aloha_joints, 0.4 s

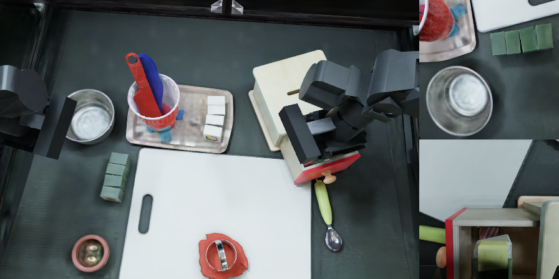R joints -21 82 61 -60 -7 -37, 69 -236 93, -8 19 -98, 93 37 0, 32. L joints 11 57 54 -68 -6 22, 52 309 135, 13 -30 -94, -95 22 -21, 42. Camera -197 -15 796, 35 2 -94, 6 -100 0
[0.195, 0.993, 0.934, -1.191, -0.099, 0.388, 0.57, -0.366, 1.427, 1.072, -1.046, -0.128, -0.644, 0.43]

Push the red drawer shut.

[0.195, 0.993, 0.934, -1.191, -0.099, 0.388, 0.57, -0.351, 1.411, 1.109, -1.092, -0.121, -0.629, 0.64]
